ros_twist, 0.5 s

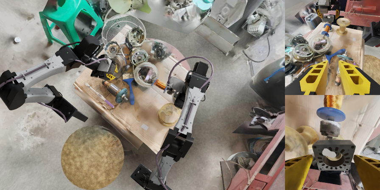R 411 -158 105, -4 11 -99, 97 26 -1, 94. L 270 140 164, 28 -76 -59, -94 -35 1, 22. Camera 90 -172 1304, 16 13 -98, 63 -77 0

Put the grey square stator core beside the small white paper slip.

right_twist: {linear: {x: 0.001, y: 0.001, z: -0.004}, angular: {x: 0.00, y: 0.01, z: 0.00}}
right_gripper: {position: 0.094}
left_twist: {linear: {x: 0.001, y: -0.004, z: 0.001}, angular: {x: -0.02, y: 0.01, z: -0.01}}
left_gripper: {position: 0.022}
